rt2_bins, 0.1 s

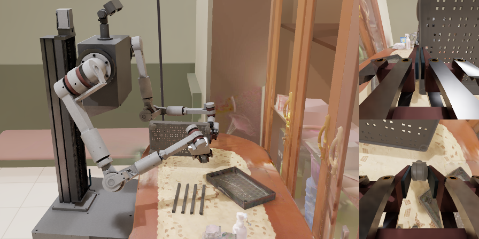R 458 -116 90, 14 68 -72, 98 -1 18, 25. L 477 -36 150, -1 -100 0, -100 1 0, 3. Camera 510 -1778 889, -9 93 -34, 100 10 0

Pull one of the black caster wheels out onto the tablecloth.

0 113 117 125 128 135 129 255 128 128 128 128 128 128 255
